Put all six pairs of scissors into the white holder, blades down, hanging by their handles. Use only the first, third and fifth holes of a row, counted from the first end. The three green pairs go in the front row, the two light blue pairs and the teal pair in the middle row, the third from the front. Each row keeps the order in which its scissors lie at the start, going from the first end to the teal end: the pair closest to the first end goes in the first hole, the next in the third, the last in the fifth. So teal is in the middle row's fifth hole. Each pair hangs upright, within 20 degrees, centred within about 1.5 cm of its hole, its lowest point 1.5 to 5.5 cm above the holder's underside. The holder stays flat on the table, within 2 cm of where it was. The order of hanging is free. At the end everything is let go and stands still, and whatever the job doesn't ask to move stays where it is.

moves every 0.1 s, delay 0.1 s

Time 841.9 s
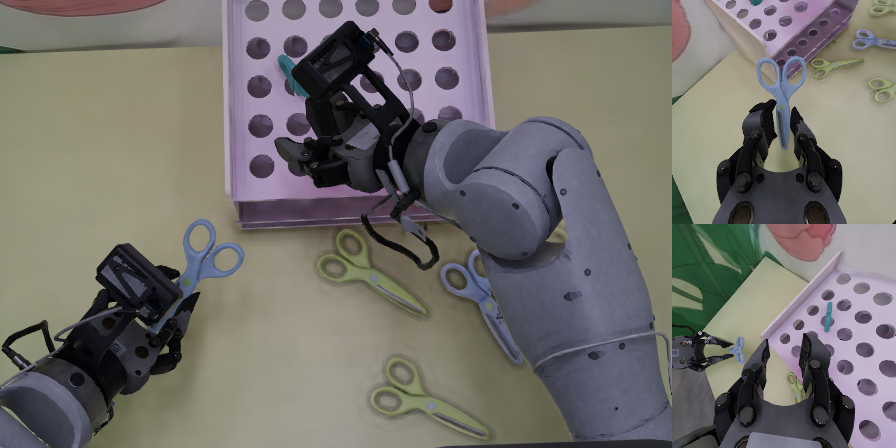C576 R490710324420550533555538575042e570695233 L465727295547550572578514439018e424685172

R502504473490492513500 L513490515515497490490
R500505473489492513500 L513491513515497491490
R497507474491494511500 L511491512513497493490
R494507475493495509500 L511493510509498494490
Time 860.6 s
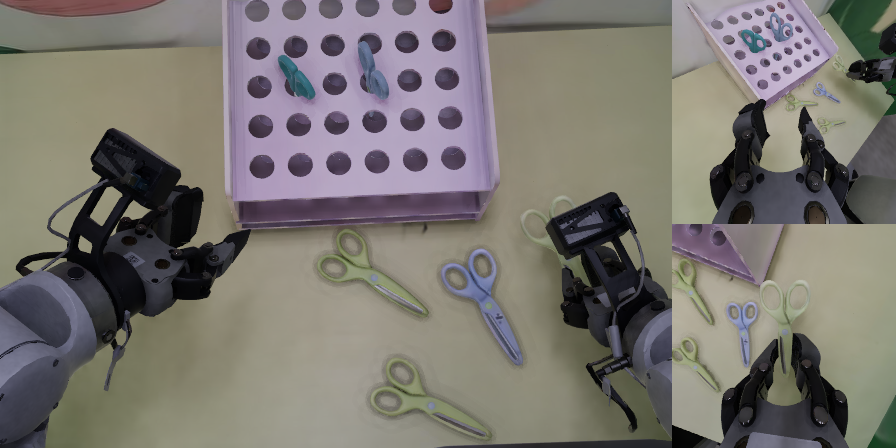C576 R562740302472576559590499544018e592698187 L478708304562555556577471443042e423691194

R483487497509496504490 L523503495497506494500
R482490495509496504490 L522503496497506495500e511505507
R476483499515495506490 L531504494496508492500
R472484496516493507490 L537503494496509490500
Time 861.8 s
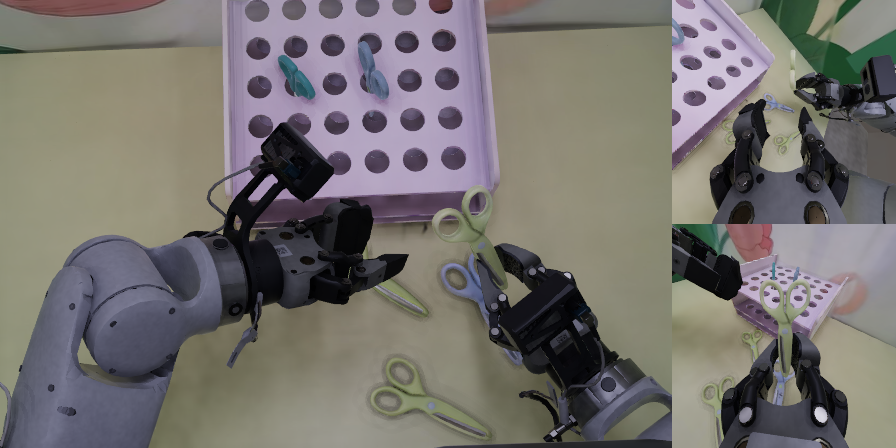C576 R536721301440513579578488561018e594695176 L517712300587541529548445431042e438696208

R492501500506498502490 L525499507
R495500500 L516498504
R498500500 L513497504
L513498507
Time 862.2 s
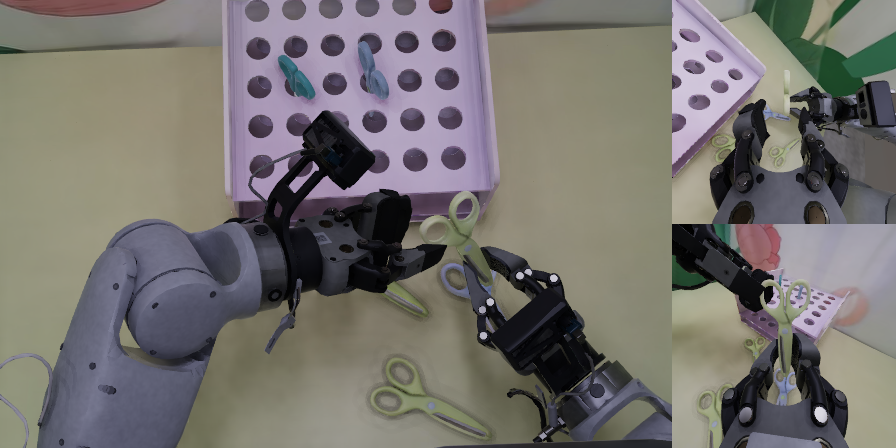C576 R534722301438508578577486562018e594695178 L523712303587540528547445431042e442696212

L513497506
L510498505
L508498504
L508498504
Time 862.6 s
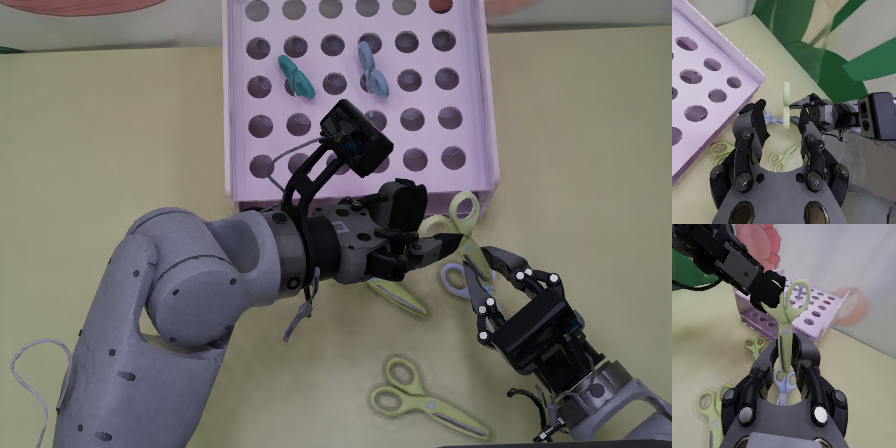C576 R534722301438508578577486562018e594695178 L527712305588540527547445431042e444696215

L507498503
L507498503
L507498504
L507498504
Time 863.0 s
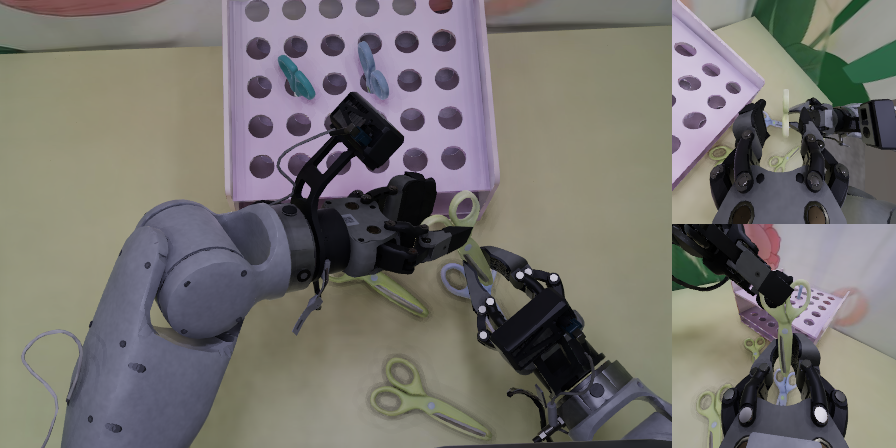C576 R534722301438508578577486562018e594695178 L529711307588540527547445431042e445696216

L504499502
L503499500
L502499499
L502499499
L502499500
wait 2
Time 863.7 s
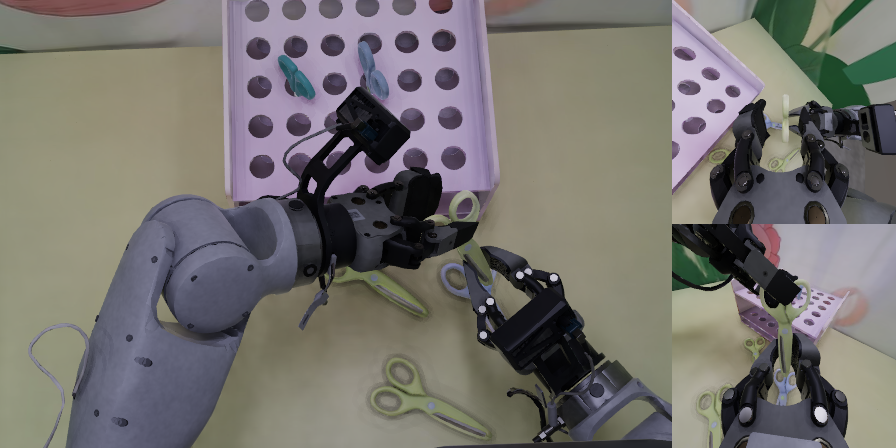C576 R534722301438508578577486562018e594695178 L530711307588540527547445431042e446696217

hold
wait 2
L500500500499500500460
L501499500499500500460
L501499499500500500471
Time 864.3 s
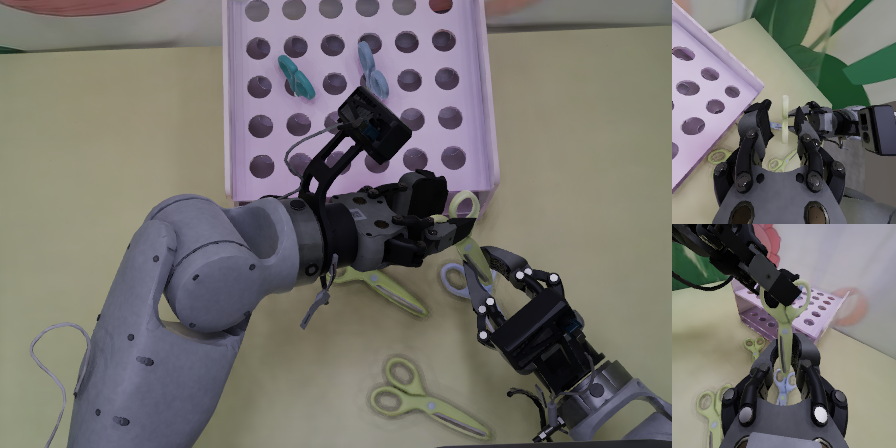C576 R534722301438508578577486562018e594695178 L530711307588540527546445431010e446696217

L500500500500500500491
L499500500500500500493
L500500500500500500493
R500500500500500500526 L500500500500500500493
R500500500500500500526
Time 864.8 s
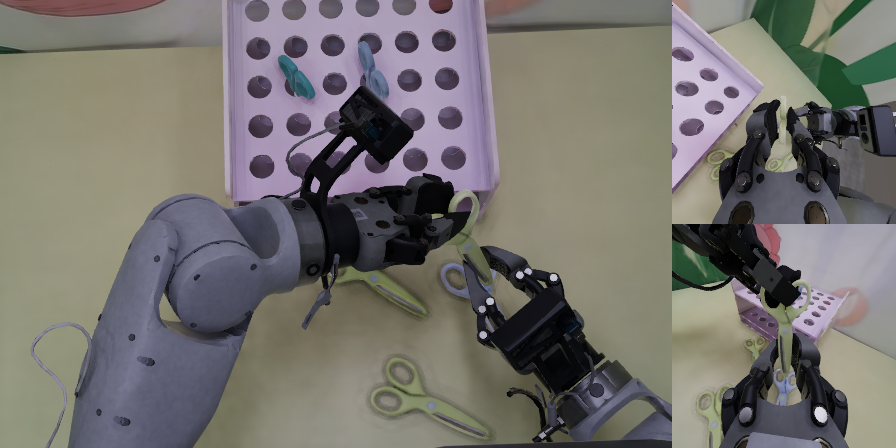C576 R534722301438508578577486562021e594695178 L530711307588540527546445431008e447696217

R500500500500500500520
hold
hold
hold
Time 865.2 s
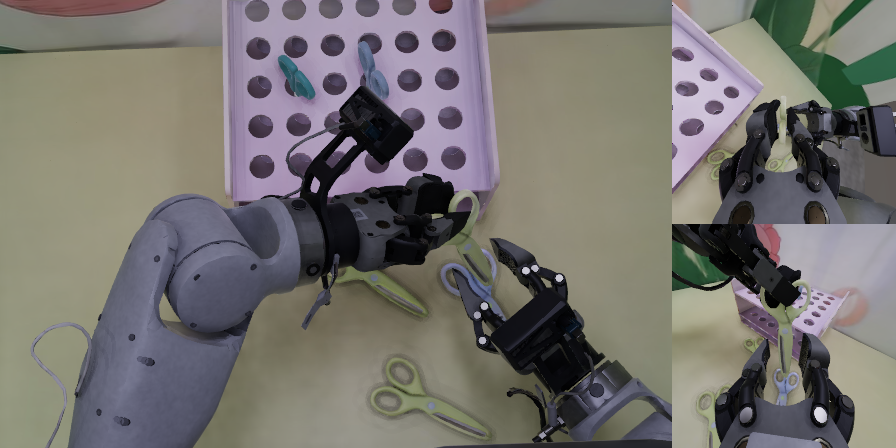C576 R534722301438508578577486562042e594695177 L530711307588540527546445431008e447696217

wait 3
R504500495
R509499489
R513501485497500499500 L500496503501500501493
R513503484495501498500 L500491506502500502493
R512504484492502496500 L501488509505499504493
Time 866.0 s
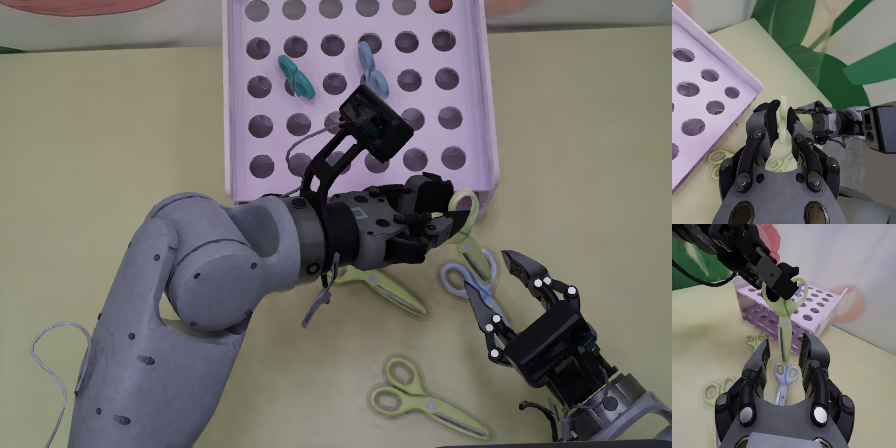C576 R537721297439510578577487562042e596693174 L530710308587540528547445431008e447696218

R512506484488503494500 L501488509507499506493
R511509487485504493500 L502488509510499509493
R509512490484505492500 L502488510512499511493
R506513494484506492500 L502489510513499512493
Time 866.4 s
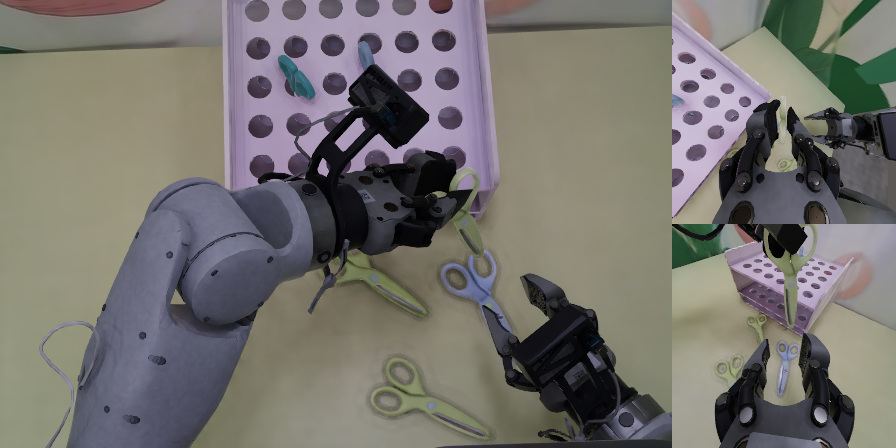C576 R542726292445531578579491560042e597690168 L530706312582546534554459426008e447695221

R504514496484506493500 L501490510513498512493
R501515499484505494500 L502490510513499512493
R500514502484505493500 L502491511513499512493
R499513504484505493500 L502492512511499509493
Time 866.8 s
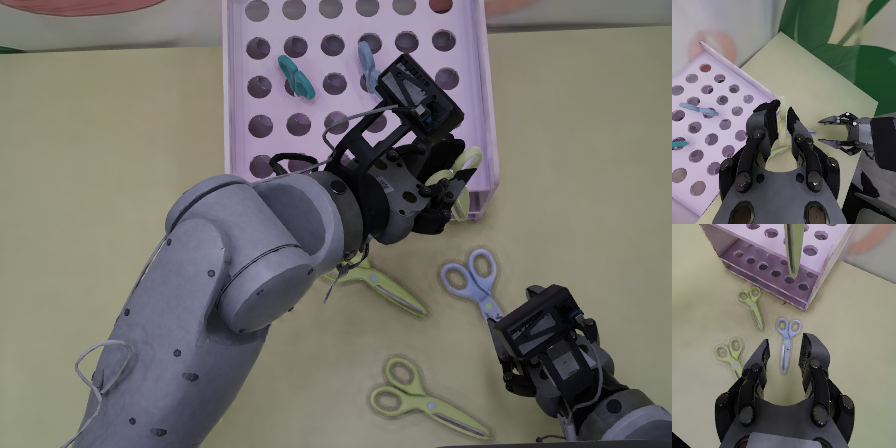C576 R545735290458559569584496554042e592692171 L530702317570553547562487422008e446694225

R497512504485505494500 L502493512508499507493
R497514505485505493500 L501494513505499505493
R497516504484505493500 L502495513504500504493
R497514505486504494500 L503497513
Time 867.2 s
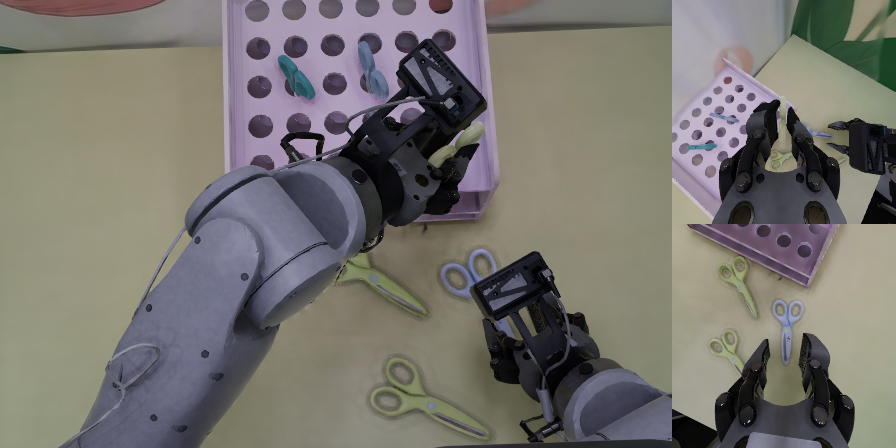C576 R545741290469576557587499549042e586697178 L530700322566554552563498422008e447692228

R497511505489503495500 L503497511
R498508504493503497500 L502498508
R498507503496502498500 L501499506
R499508501497501499500 L501500505
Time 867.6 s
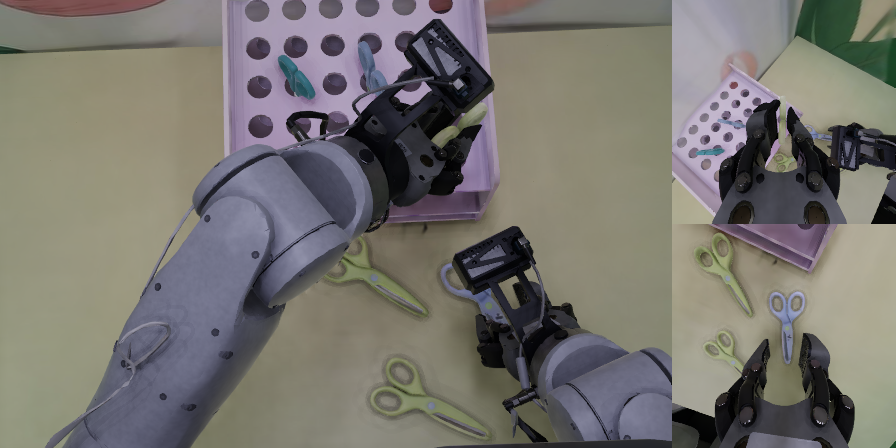C576 R544746291478586546590500544042e581700187 L531700326565555552563500422008e448691231

R499507501498500499500 L501500504
R500506500498500499500 L501500504
R500506500 L501499502
R500507500
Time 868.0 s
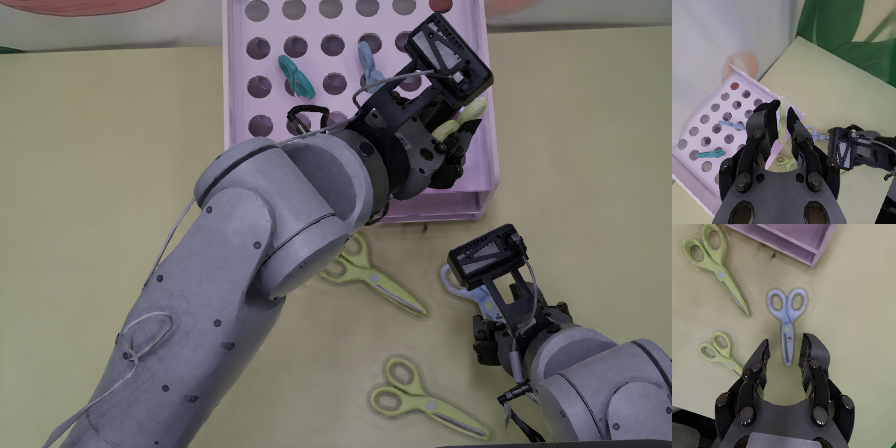C576 R544749291479587544590500544042e580701189 L531700327565555552563500422008e448691232

R500506500
R500504500
hold
hold
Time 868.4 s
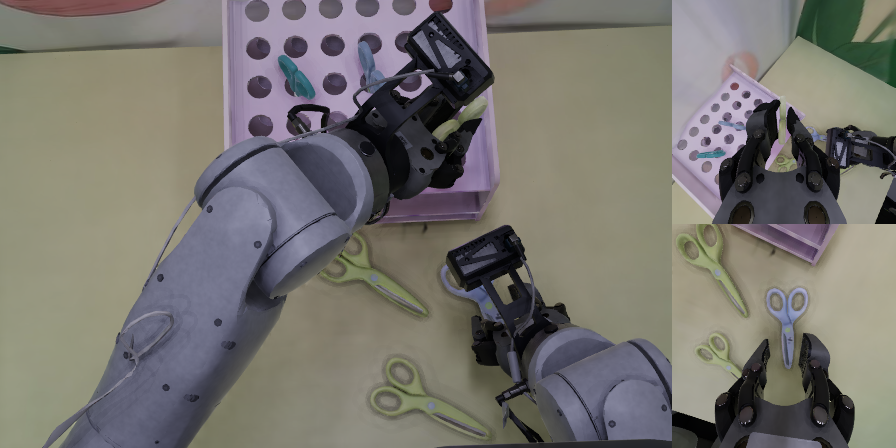C576 R544751291479587544590500544042e580701189 L531700327565555552563500422008e448691232

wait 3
R501502500 L500501501
R502505500 L500502501
R503507500 L500503501
R504507500 L500504500
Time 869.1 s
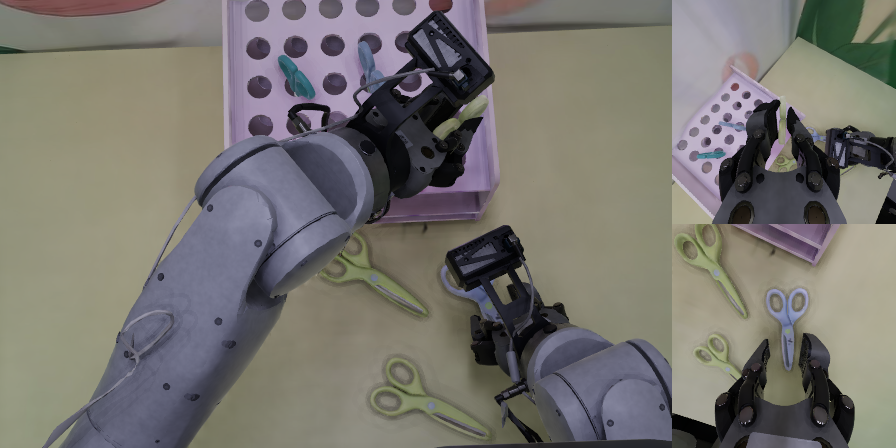C576 R544752292478587544590500544042e580701189 L531700327565554553563500422008e448691232

R503507500 L501506500
R502507499 L501508500
R501507499 L501509499
R501507499 L501509499
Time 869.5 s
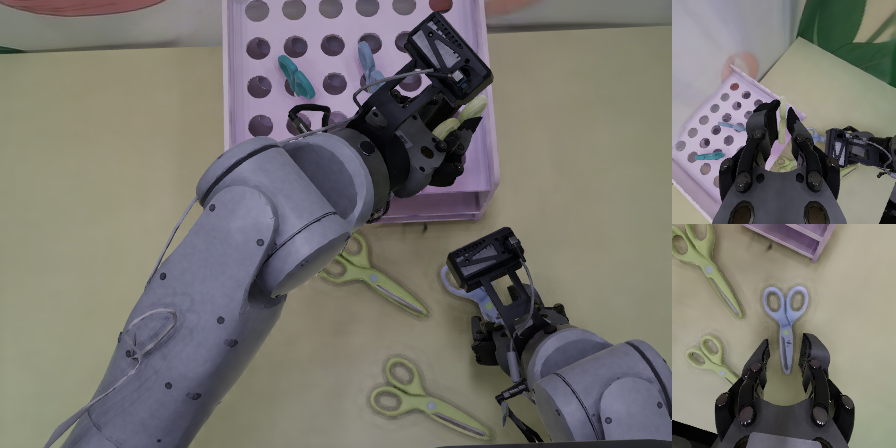C576 R545754292478587544590500544042e580701189 L531702328565554553563500422008e448691232

R502507499 L501510499
R501507499 L501510499
R501506499 L500509499
R501503499 L500506499
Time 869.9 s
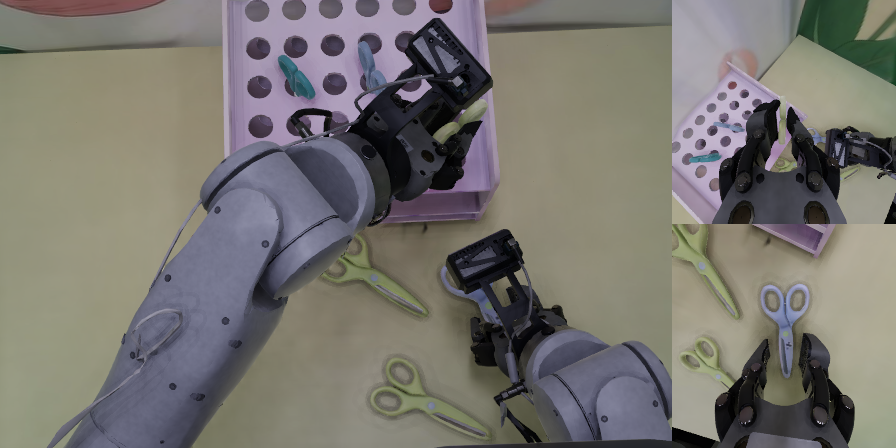C576 R545757292479587544590500544042e580701189 L532704328566554553563499422008e448691232

R501501499 L500503499
L500502499
L500503499
L500502499
hold
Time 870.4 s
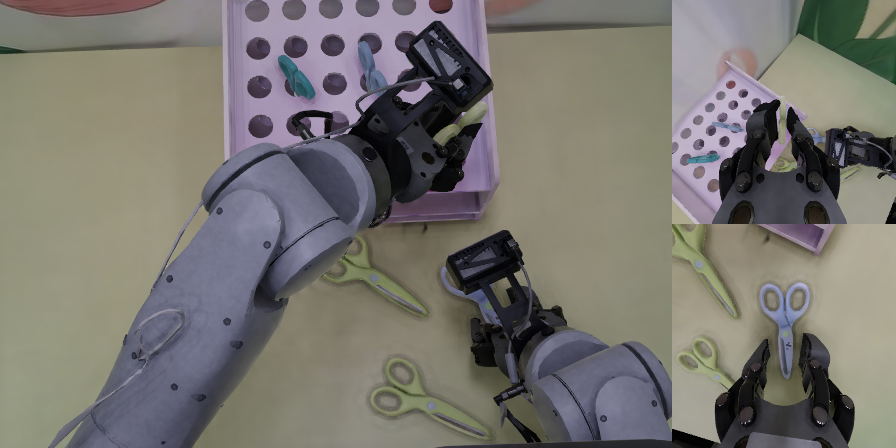C576 R545757292479587544590500544042e580701189 L532705328565554553563499422008e448691231

hold
hold
R500501499500501500460 L501508501499500501493
R500501499500501500460 L502515502498500502493
R500500499500500500473 L504521503497500503493
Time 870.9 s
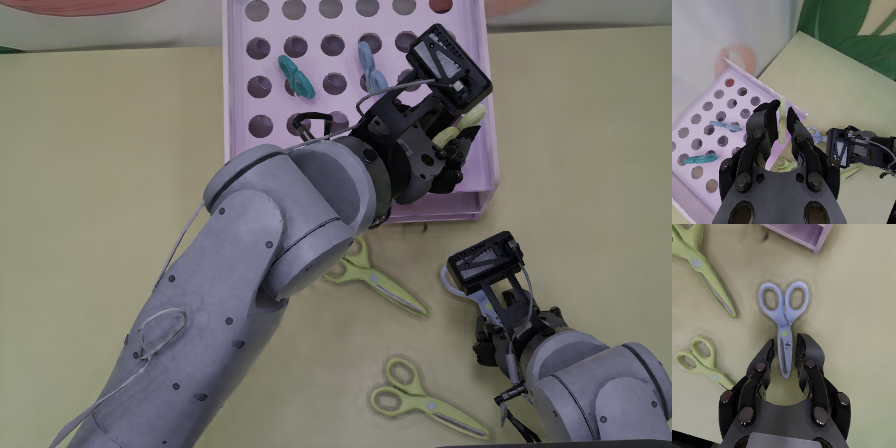C576 R545757292479587544590500544018e580701189 L532709328564556552563499422008e449691232

R499500500500500500484 L506521503497500503493
R499500500500500500484 L505517502498500503493
R500500500500500500484 L504513502498500502493
L503510502
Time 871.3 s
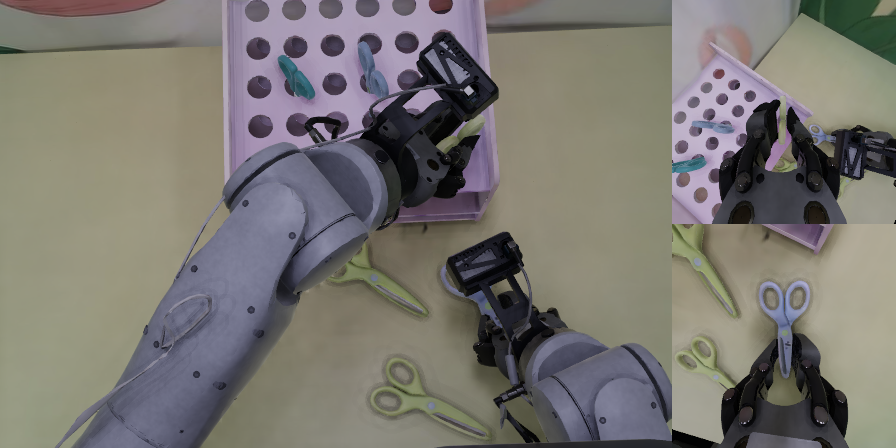C576 R545757292479587544590500544018e580701188 L533717329562561550563499422008e450691233

L502509501
L502507500499500501493
L502506500
L502504501
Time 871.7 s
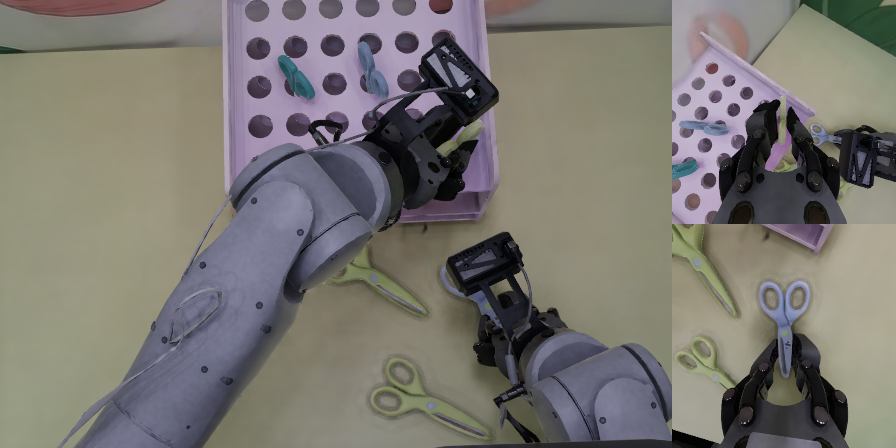C576 R545757292479587544590500544018e580701188 L533720329561563549563499423008e451690233

L502504501
L502505500
L502506500
L502503499
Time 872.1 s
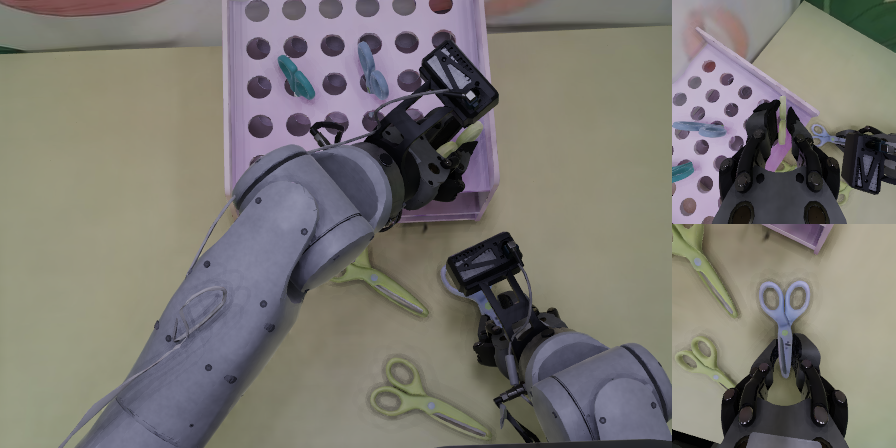C576 R545757292479587544590500544018e580701188 L533722329561562549563499423008e451690233

hold
hold
hold
hold
R500494500 L501500500500500500535
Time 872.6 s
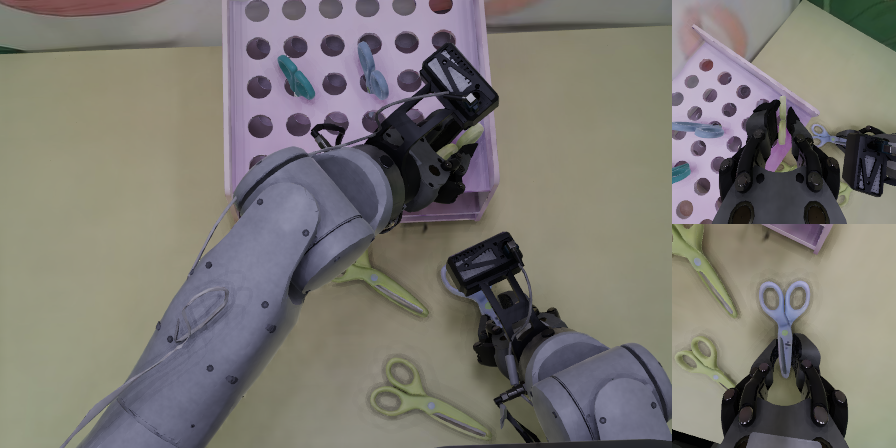C576 R545757292479587544590500544018e580701188 L533723329561562549563499423008e451690233

R500487500 L501500500500500500535
R499480502502500501490 L499492498500500500527
R498477502504500502490 L496484497500500500508
R498476502507498504490 L494479495499500497500
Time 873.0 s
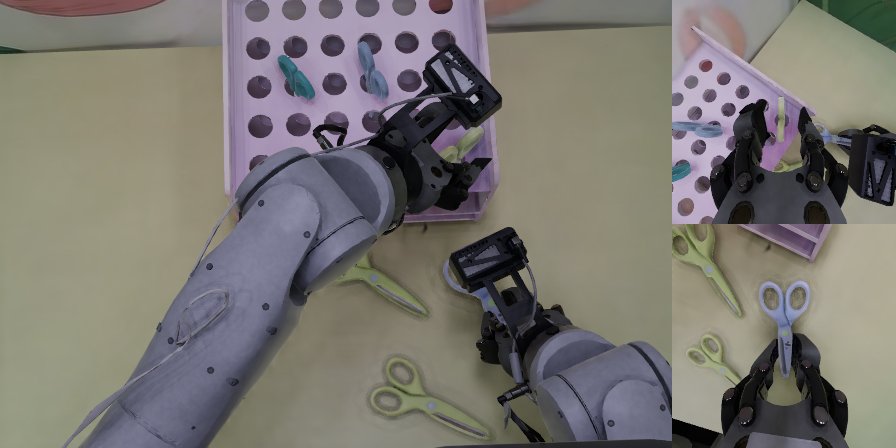C576 R545750292478586546590499544018e581700187 L534720328561563548563499422042e451691233

R499477502510497505490 L492481493497500496500
R501478502514496505490 L491485489492501492500
R500478501516495506490 L491486487489502488500
R501480501516495507490 L487491487488501487500
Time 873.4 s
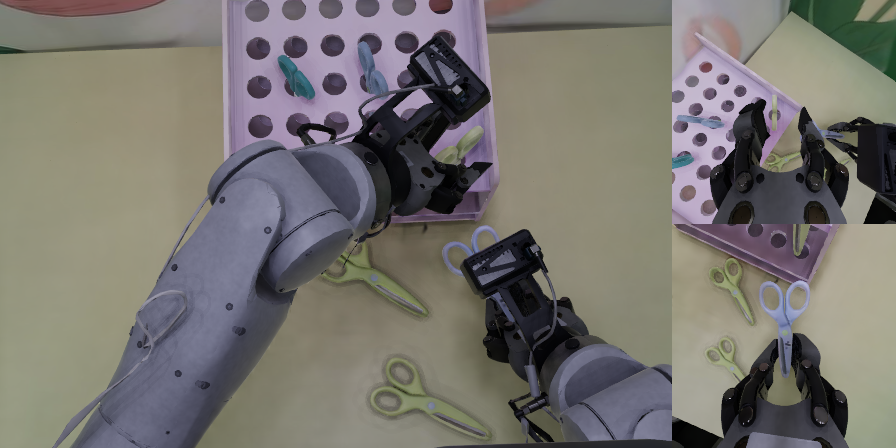C576 R544740294468573561587498549018e585698181 L532713323569560540560483422042e449691231

R501480502516495507490 L488493485487501487500
R500481503516495506490 L488496483486501487500
R499481505516495506490 L489497483487502487500
R499482507516495507490 L490500483487502487500
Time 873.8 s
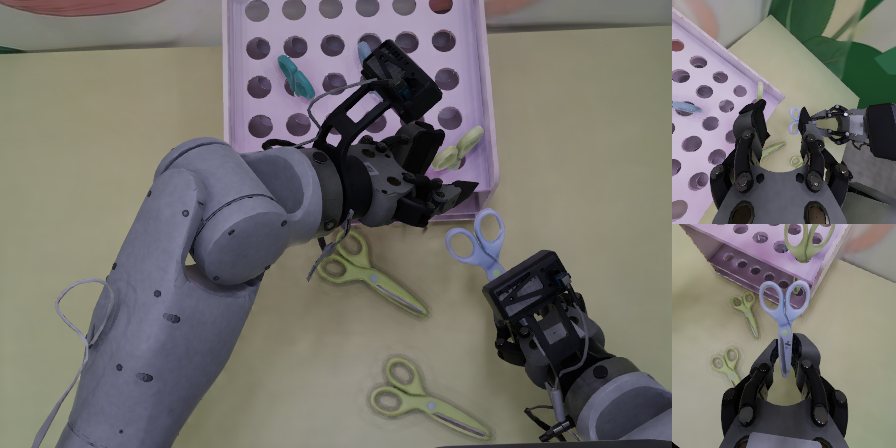C576 R543730297456551574584495554018e591695175 L528710315582551527551457425042e447693227

R500483508516495507490 L490502483486501487500
R500486509514496505490 L493505482487501488500
R499487511511497504490 L496507481487501488500
R498489511508498503490 L505507489490501491500
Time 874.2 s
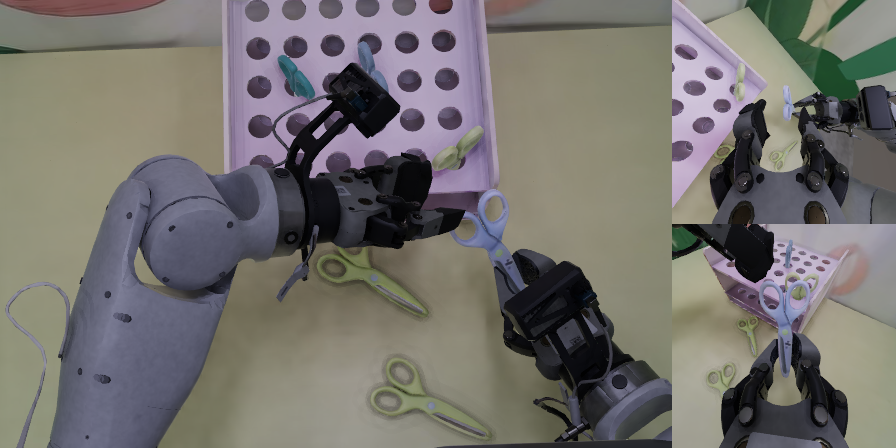C576 R542723301447531579581491557018e594694174 L527710307591538516539435435042e447694224

R498490511505499501490 L513506498494501494500
R498495506 L517500504498500497500
R498498502 L515498507
L511498507
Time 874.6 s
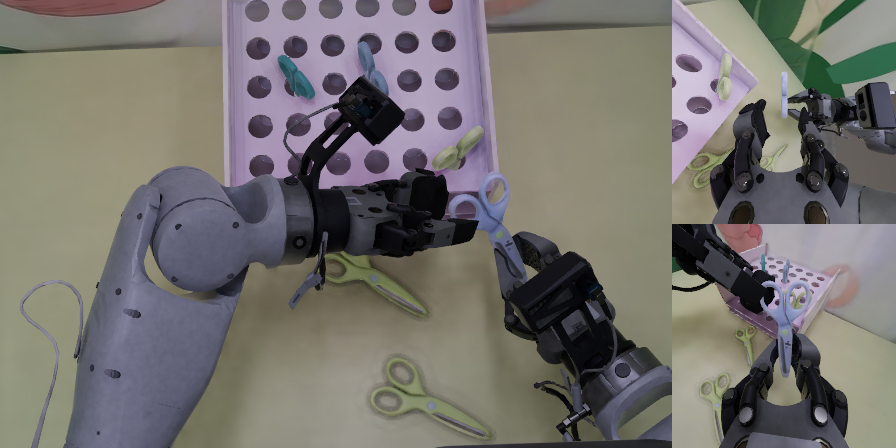C576 R542721304447527580581489557018e594694176 L532712308593535514536430438042e450694224

L508499506
L507499505
L506498505
L505499504e499497507
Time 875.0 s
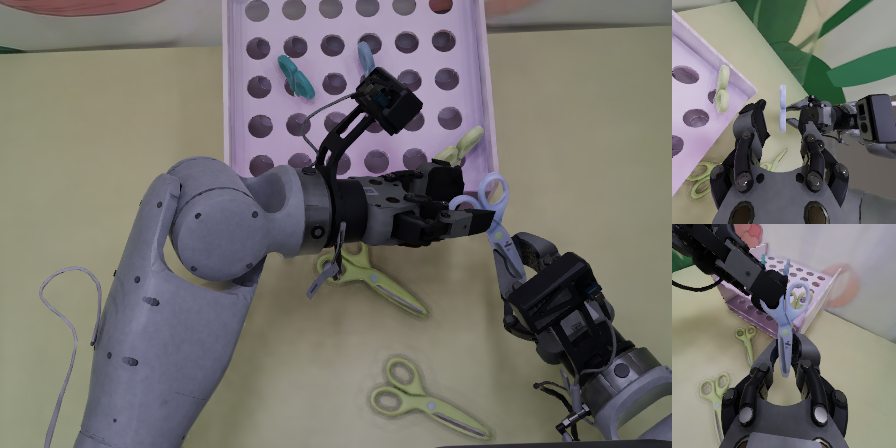C576 R541721303447527580581489558018e594694176 L535711309593535514536430438042e451693226

L505499504
L504500504
L504499505
L503499503
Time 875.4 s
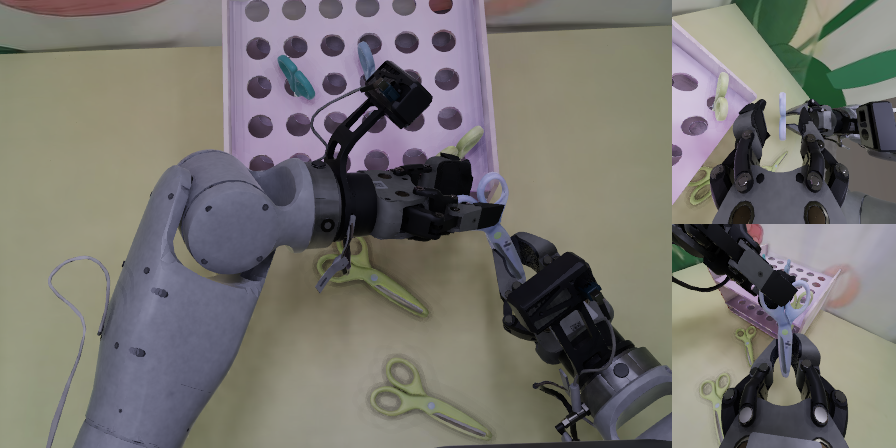C576 R541721303446527580581489558018e594694176 L537711311593535514536430438042e452693228

hold
hold
hold
L500500501500500500460
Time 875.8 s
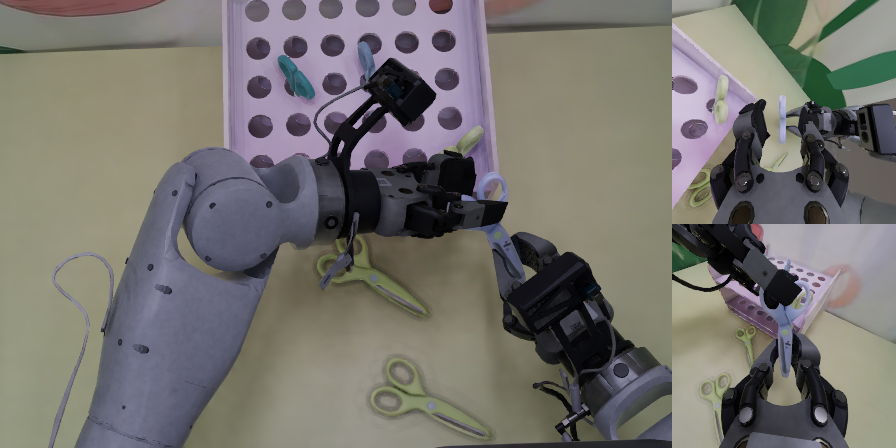C576 R541721303446527580581489558018e594694176 L537711311593535514536430438042e452693228

L500500501500500500460
L500500501500500500472
L500500501500500500492
L500500501500500500493
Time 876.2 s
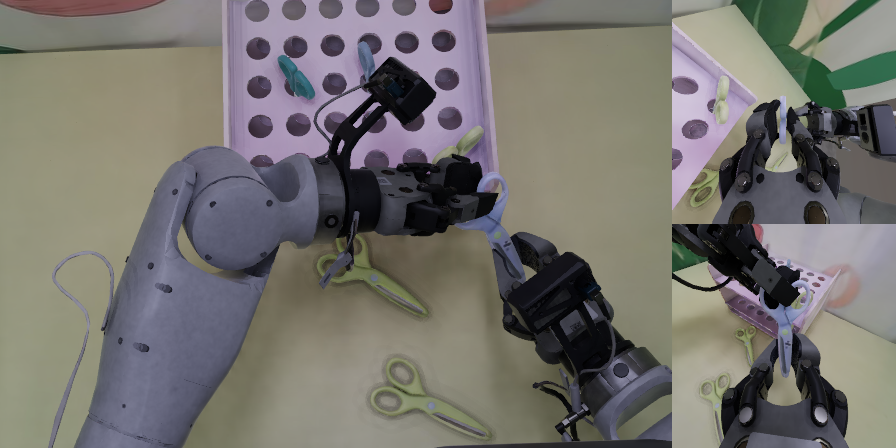C576 R541721304447527580581489558018e594694176 L537711311593535514536430438008e452692229

L500500500500500500493
R500499500500500501526 L500500500500500500493
R500499500500500501526
R500500500500500500520
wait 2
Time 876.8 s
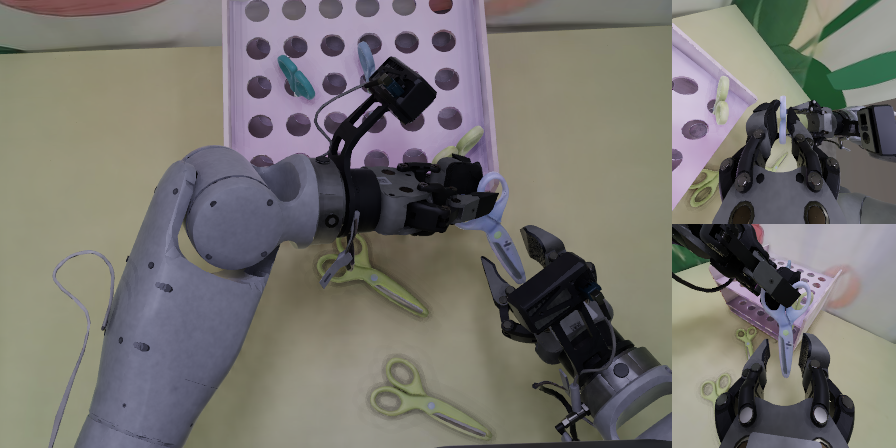C576 R541720303446526580581490558042e595694176 L537711311593535514536430438008e452692229

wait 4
R506497491
R511495482
R511496473499499499500 L499493504501500501493
R508499468498498498500 L498487508503500502493
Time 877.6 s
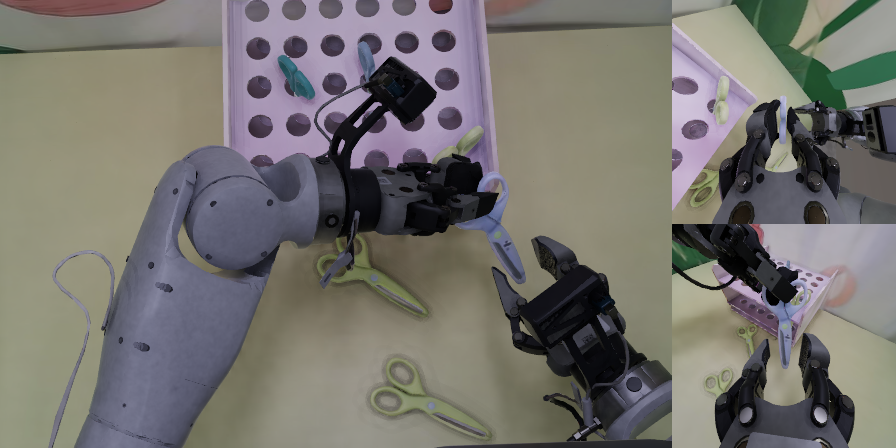C576 R544719298446527580581489558042e597691171 L537711312592535514536430438008e452692230

R499504468495497497500 L497477515506499504493
R492509469493496495500 L496472519508498506493
R492505480496497496500 L497479513506499504493
R490507482494496495500 L497481514507499505493
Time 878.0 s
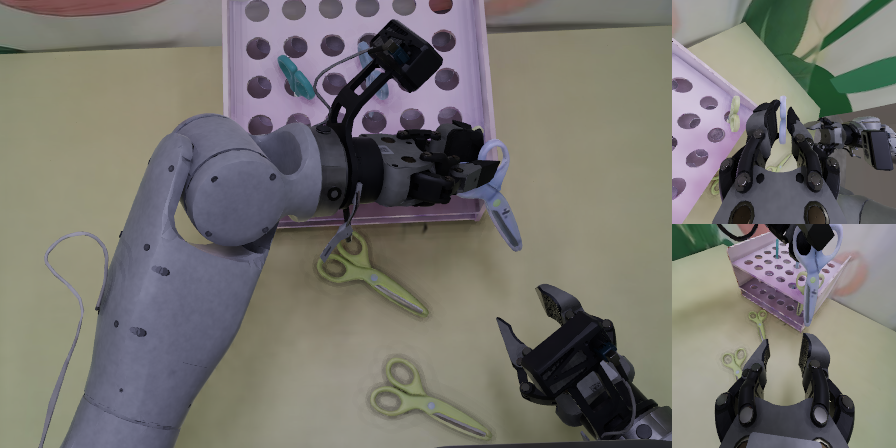C576 R543721287445535576578488562042e600686164 L536701318590539519541438433008e452690234

R488512479491495493500 L495480520510498509493
R489508483493495495500 L497479518510498507493
R488510483492494494500 L496481520510498508493
R485514480489493491500 L494483525512498510493
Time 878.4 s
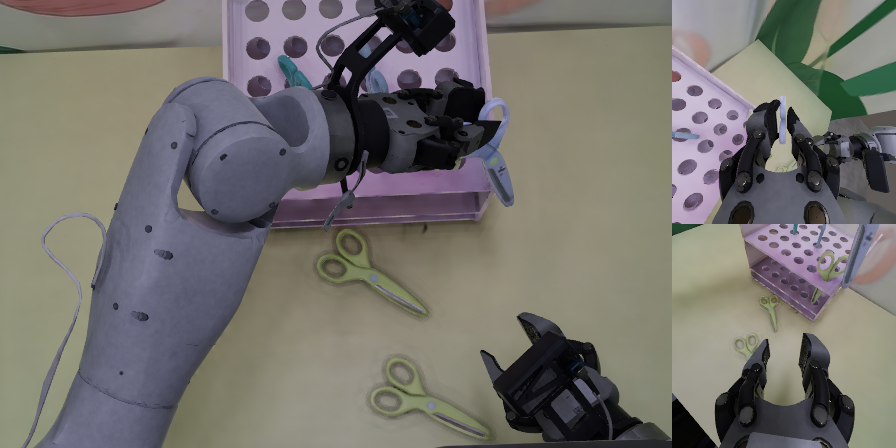C576 R540726280445550567572489568042e601685164 L535695325584546527550452427008e451687239

R487507487493495494500 L496484520510499507493
R487508488493494494500 L496489521510498508493
R486517483489493490500 L494492527513497511493
R484519484487492489500 L494493530515497511493
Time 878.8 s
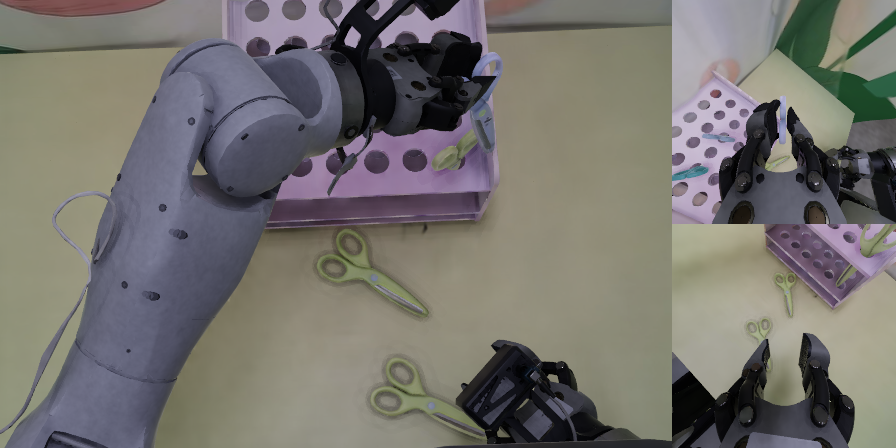C576 R536732274446564556566490575042e601687166 L533690334578551536556469423008e451684244

R484518486487491490500 L494500529514497511493
R487518490489492491500 L495508524511498510493
R489517493490493492500 L496511520509499508493
R492510497494496496500 L497510511505499505493
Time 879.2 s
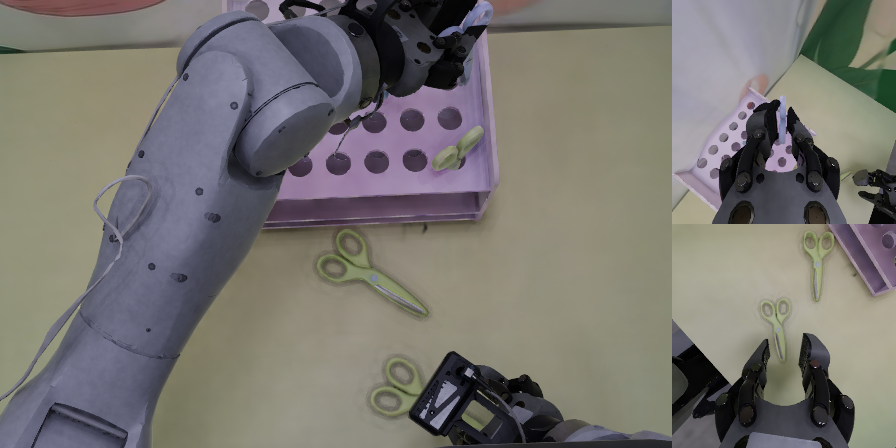C576 R531741267453581536556496583042e598692174 L531690345569553549562492422008e451680249

R493508500496497497500 L497511507502499503493
R495512497495497496500 L498512507502499502493
R495510498496497497500 L498512505
R496508499498498499500 L499510502
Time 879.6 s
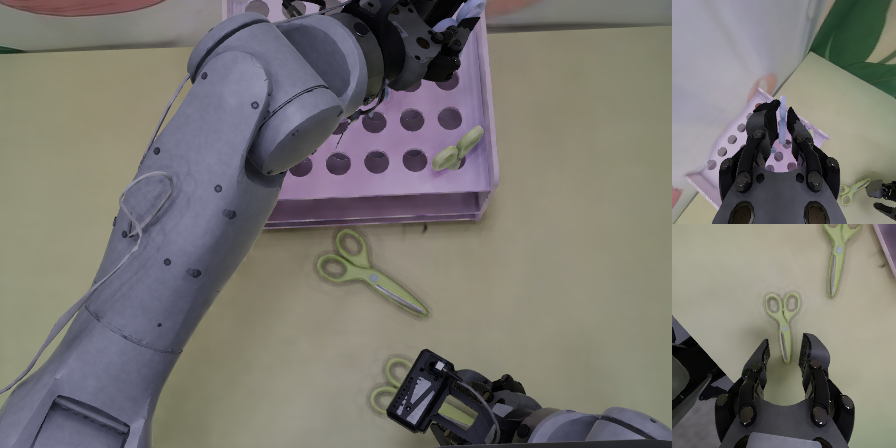C576 R530746266457586527551499586042e595695179 L530694349566554553563499422008e451679249

R497507499499499500500 L499509502
R498507499499499499500 L499509501
R498506499 L499508501
R497506500 L499508500
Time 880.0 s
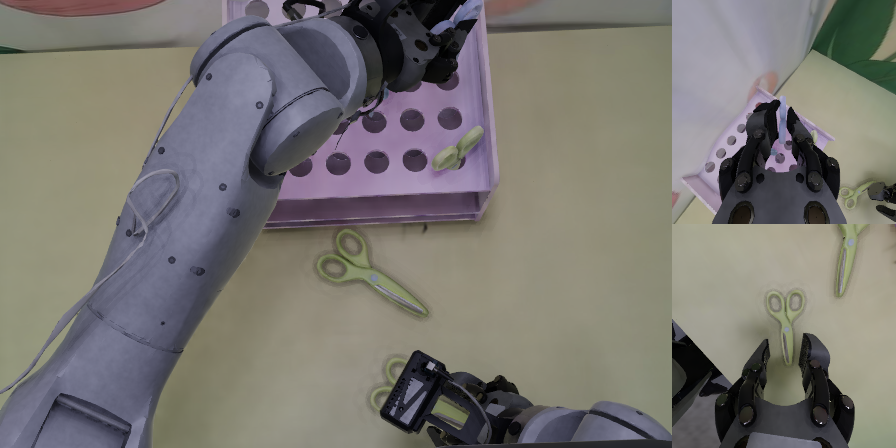C576 R529749265458587525550499587042e594696181 L530697350566554553563499422008e451680249

R498506500 L499508500
R498506500 L499508499
R499503500 L499505499
L499503499
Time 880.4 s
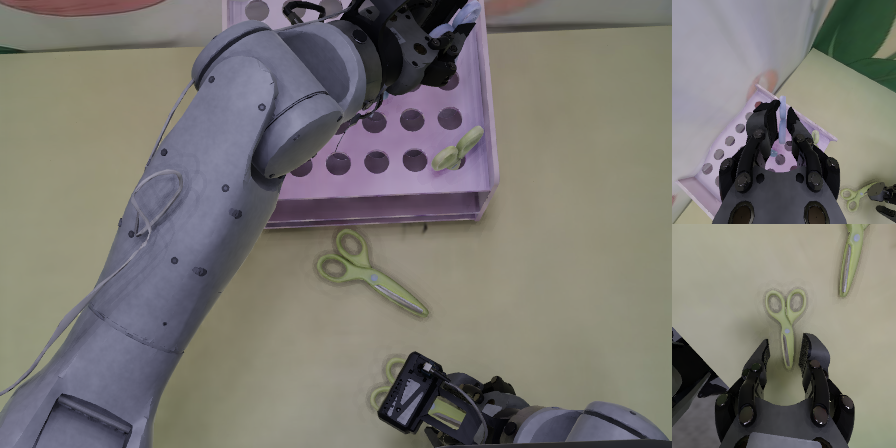C576 R529751265458587525550499587042e594696181 L530699350566554553563499422008e451680249

L499502500
L499502500
L499502500
hold
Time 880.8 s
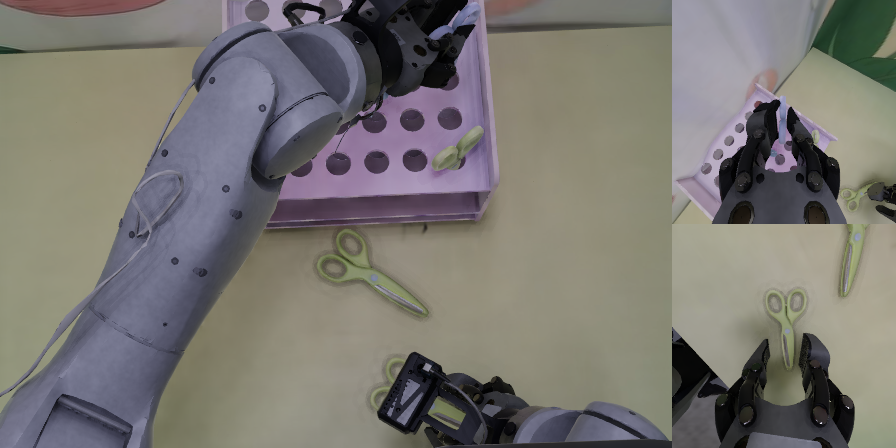C576 R529751265458587525550499587042e594696181 L530699350566554552563499422008e451680249

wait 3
R500502501 L500502500
R501505501 L500503500
R503506502 L501504499
R505507502499500499500 L501504499501500501493
R504505502 L501503500
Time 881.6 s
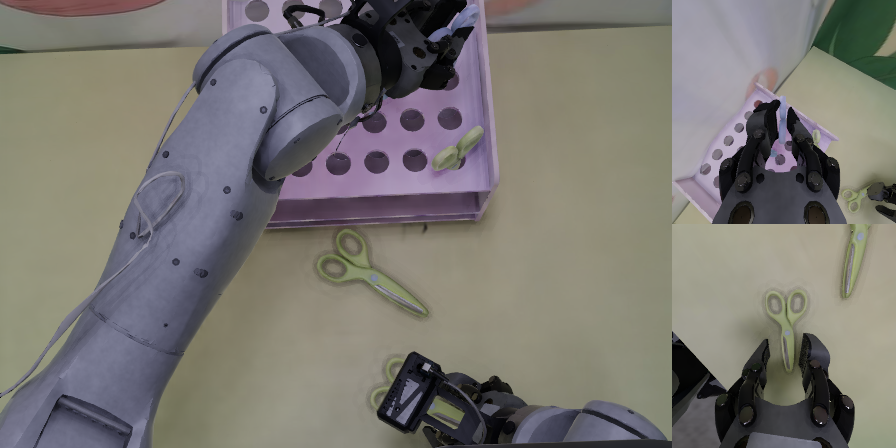C576 R529753266457587525550500587042e594696181 L530701350566554553563500422008e450680249

R503504501 L500504500
R502505500 L500505501
R502507500 L500507500
R502508500 L501507500
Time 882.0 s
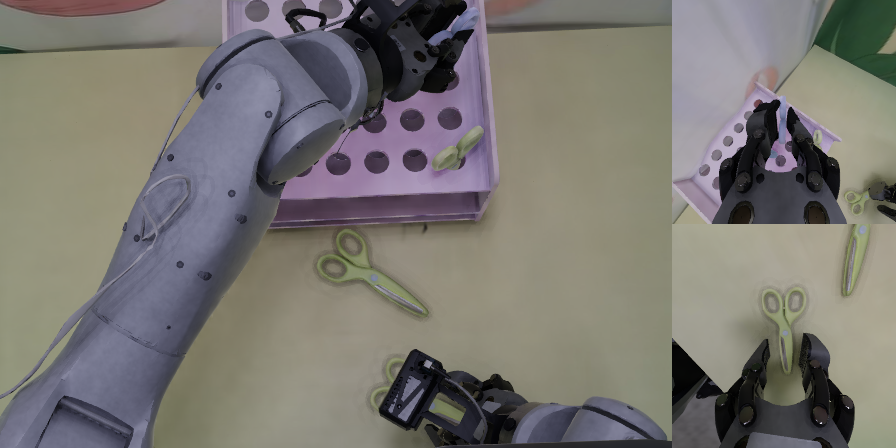C576 R529754266457587525550500587042e594696182 L530703350565554553563500422008e450680248

R502507500 L501507500
R502507500 L501507500
R501506500 L502506499
R501504499 L502503499
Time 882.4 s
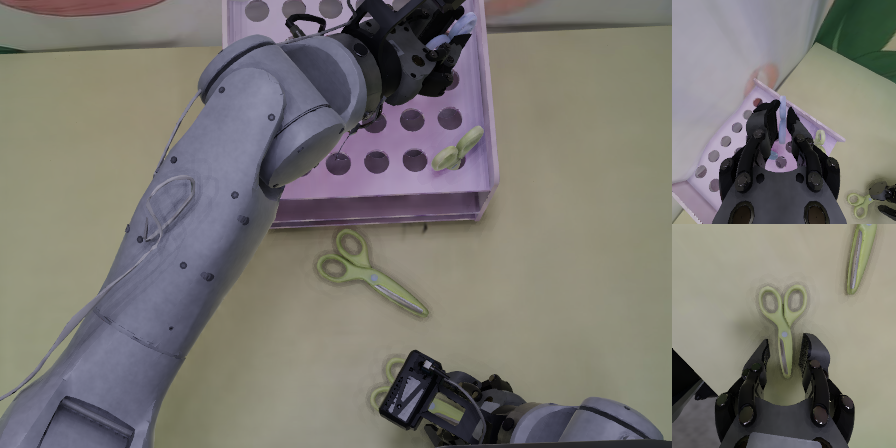C576 R529757266457587525550500587042e594696182 L530705350565554553563500422008e450680248

hold
L502499500
L502499500
hold
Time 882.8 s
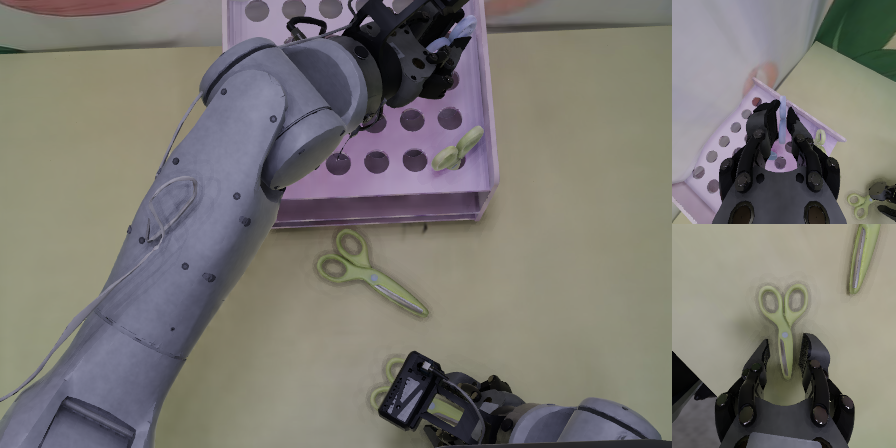C576 R529757266458587524550500587042e594696182 L530706350565554553563500422008e451681248

hold
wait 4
R501500500500500500460 L501507501499500501493
R502500500500500500460 L503513502498500502493
R501500500500500500473 L504521502497500503493
